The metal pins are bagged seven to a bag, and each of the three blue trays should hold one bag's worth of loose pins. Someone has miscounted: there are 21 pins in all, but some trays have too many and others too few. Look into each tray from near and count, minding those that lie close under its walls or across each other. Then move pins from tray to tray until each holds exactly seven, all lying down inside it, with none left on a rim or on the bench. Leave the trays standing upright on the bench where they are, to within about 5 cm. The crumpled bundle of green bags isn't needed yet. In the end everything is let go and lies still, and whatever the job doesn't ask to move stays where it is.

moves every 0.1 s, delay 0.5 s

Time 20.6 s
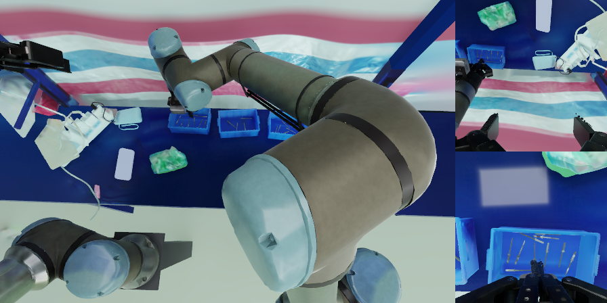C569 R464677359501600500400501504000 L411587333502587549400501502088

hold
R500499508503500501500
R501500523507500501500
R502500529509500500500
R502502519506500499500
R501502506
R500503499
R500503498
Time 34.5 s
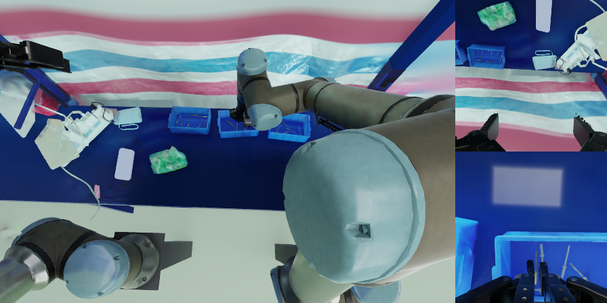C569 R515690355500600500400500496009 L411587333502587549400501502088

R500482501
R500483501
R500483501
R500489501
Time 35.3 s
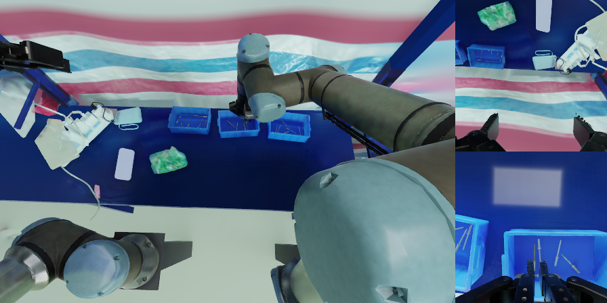C569 R514678355500600500400500496009 L411587333502587549400501502088

hold
hold
hold
R489499505
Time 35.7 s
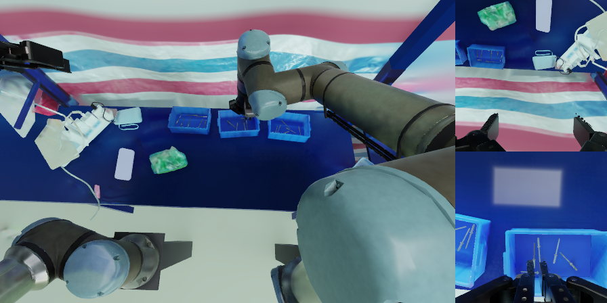C569 R514677355500600500400500496009 L411587333502587549400501502088

R461497515502500500500
R422497525503499499500
R389500525504499499500
R375502517504499500500
R385505505504499501500
R419505498
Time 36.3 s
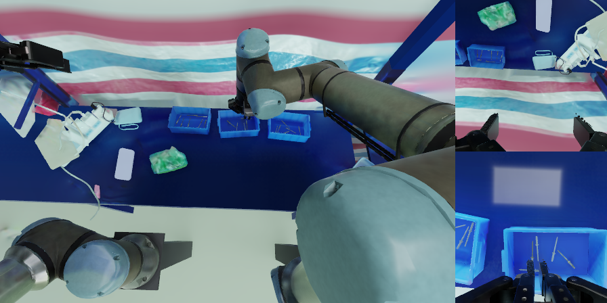C569 R514676355500600500400500496009 L411587333502587549400501502088

R462505497
R491503498
R501503499
R501503500
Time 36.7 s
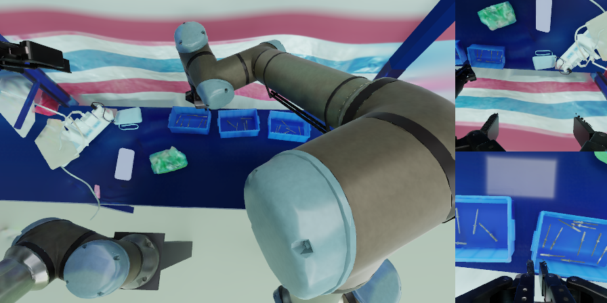C569 R474675365500600506400500495009 L411587333502587549400501502088

R501503500
R501502500
hold
hold
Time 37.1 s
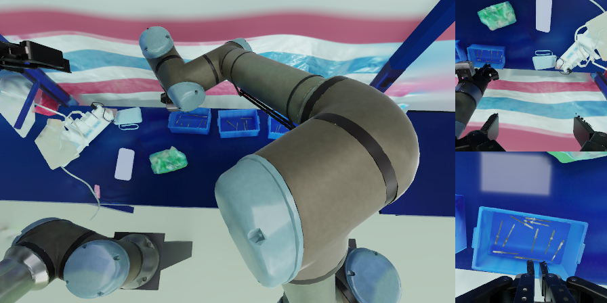C569 R459676364500600507400500494009 L411587333502587549400501502088

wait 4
R500506497499504500500
R500510495498507500500
R500509495498507500500
R499508496498506500500
R499508495498506500500
R499509495498506500500
R499508495499505501500
R499508496499504500500
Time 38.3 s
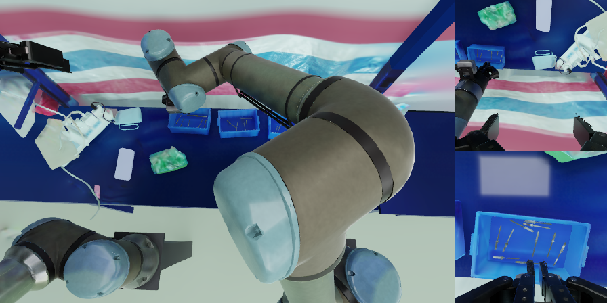C569 R459678363500600506400500499009 L411587333502587549400501502088

R499508496499504500500
R500507497499504500500
R499505497499503501500
R499506497499503500500
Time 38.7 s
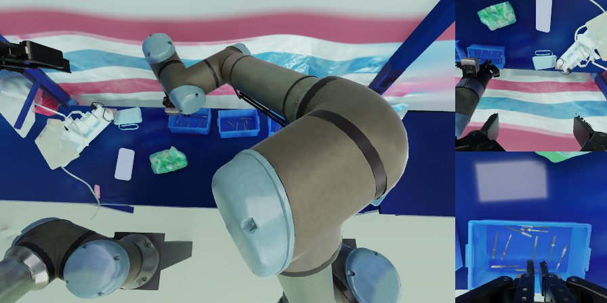C569 R459681362501600504400500507009 L411587333502587549400501502088

R499505499
R500505499499502500500
R499503499499502501500
R499503499
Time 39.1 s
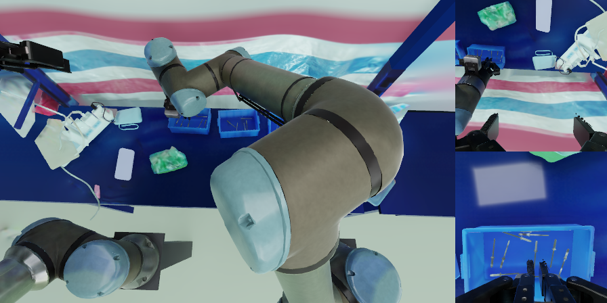C569 R459684361500600503401500512009 L411587333502587549400501502088

R500503499
R499502499500501500500
R499502499
R499503499
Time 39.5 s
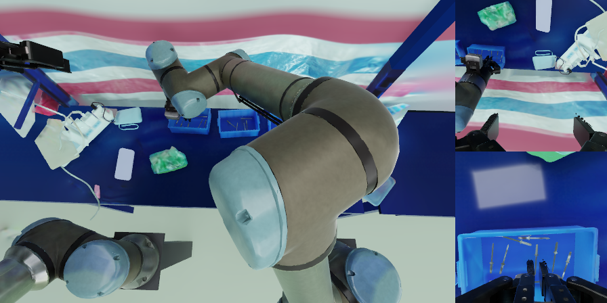C569 R459686360501600502401501514009 L411587333502587549400501502088

R499503499
R499503499500501500500
R499502499
R499503498
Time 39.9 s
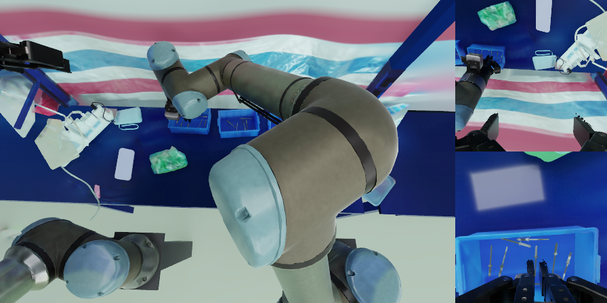C569 R459687360500600501401500516009 L411587333502587549400501502088

R499503498
R499503498499501500500
R499502499
R499502499
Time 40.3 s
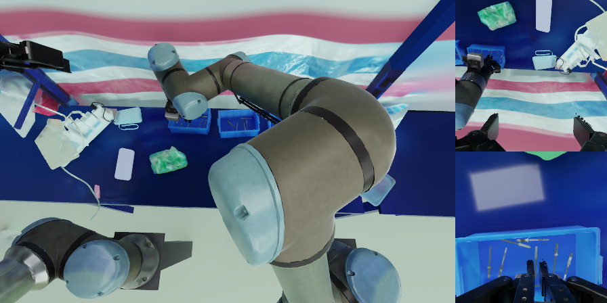C569 R459688360500600501401500517009 L411587333502587549400501502088

hold
hold
hold
hold
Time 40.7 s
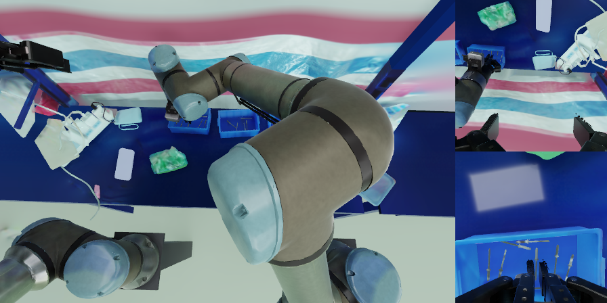C569 R459689360500600501402500518009 L411587333502587549400501502088

hold
R500501500
R500503500
R500504500
R500505499
R500505499
R501504499
R501503499
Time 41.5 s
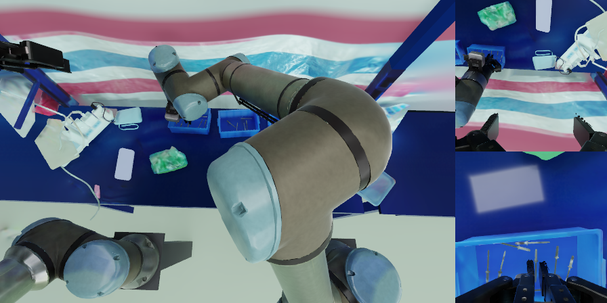C569 R459689360500600500402500518009 L411587333502587549400501502088

R501503499
R500502499
R500502499
R500501499500500499491
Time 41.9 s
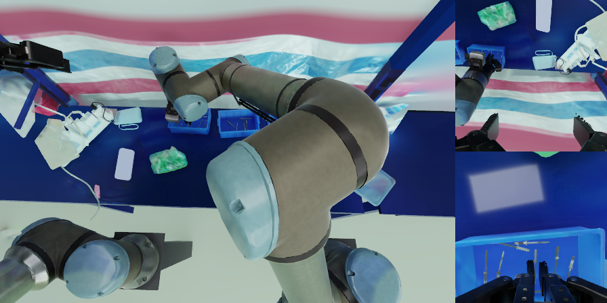C569 R459690360500600501402500518009 L411587333502587549400501502088

R501501499500500499491
R501501499500500500492
hold
hold
